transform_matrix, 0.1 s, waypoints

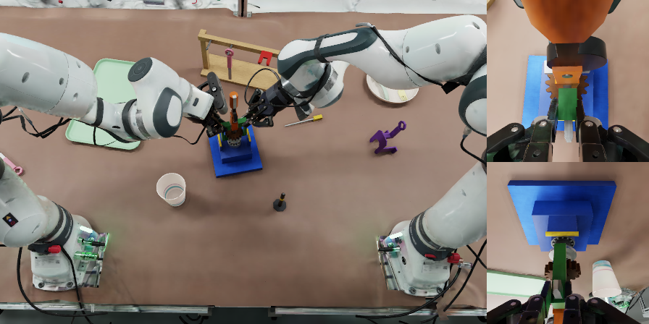R 328 -10 180, -17 69 -71, -97 -25 -1, 17. L 305 63 179, 12 -48 -87, -96 -27 1, 17. Camera -262 6 1100, 44 -1 -90, 1 -100 2
right matrix: 0.186 -0.968 -0.169 0.328 -0.683 -0.251 0.685 -0.010 -0.706 -0.012 -0.708 0.180; gripper: 0.017
left matrix: 0.234 -0.964 0.125 0.305 -0.834 -0.265 -0.484 0.063 0.499 0.009 -0.866 0.179; gripper: 0.017

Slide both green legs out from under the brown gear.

right matrix: 0.186 -0.967 -0.173 0.329 -0.684 -0.254 0.684 -0.024 -0.706 -0.009 -0.709 0.181; gripper: 0.000
left matrix: 0.226 -0.966 0.122 0.303 -0.835 -0.257 -0.486 0.074 0.501 0.008 -0.865 0.181; gripper: 0.000
